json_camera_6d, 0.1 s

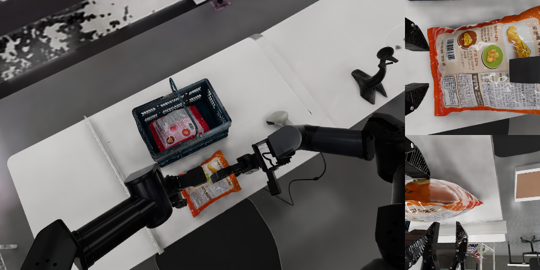R 48 161 998, -82 45 35, -44 -13 -89, 73. L -78 207 992, 17 25 95, 36 89 -30, 47. Camera 1068, 0 -32 -95
{"right": {"position": [0.048, 0.161, 0.998], "rotation": [0.358, 0.882, -0.306, -0.443, -0.128, -0.887], "gripper": 0.073}, "left": {"position": [-0.078, 0.207, 0.992], "rotation": [0.919, -0.390, -0.056, 0.358, 0.885, -0.297], "gripper": 0.047}}

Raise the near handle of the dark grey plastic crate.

{"right": {"position": [0.045, 0.159, 0.996], "rotation": [0.351, 0.885, -0.307, -0.438, -0.135, -0.889], "gripper": 0.067}, "left": {"position": [-0.081, 0.207, 0.985], "rotation": [0.919, -0.391, -0.056, 0.359, 0.885, -0.296], "gripper": 0.048}}
